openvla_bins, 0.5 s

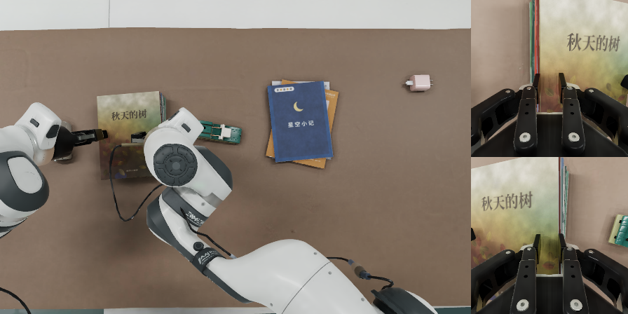R -206 -60 797, -33 -22 92, 94 -5 33, 26. L -359 -56 794, 32 -18 93, 93 -12 -35, 26. Camera 861, 0 -11 -99

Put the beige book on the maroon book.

130 129 133 127 130 128 76 127 129 133 128 129 129 76
